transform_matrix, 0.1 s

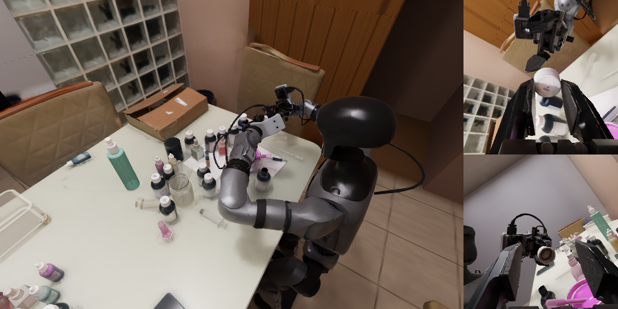R 298 -183 207, 22 87 45, 85 6 -52, 58. L 286 -115 193, 18 -96 -23, -62 7 -78, 27. Camera 22 442 654, 41 -57 -72, -81 -59 0
right matrix: 0.479 0.850 0.218 0.298 -0.497 0.058 0.866 -0.183 0.723 -0.523 0.451 0.207; gripper: 0.058
left matrix: -0.760 -0.624 0.181 0.286 -0.283 0.067 -0.957 -0.115 0.585 -0.778 -0.228 0.193; gripper: 0.027

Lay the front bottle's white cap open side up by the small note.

right matrix: 0.466 0.858 0.218 0.299 -0.504 0.055 0.862 -0.186 0.727 -0.511 0.458 0.212
left matrix: -0.804 -0.575 0.151 0.287 -0.185 0.001 -0.983 -0.123 0.565 -0.818 -0.108 0.208; gripper: 0.000
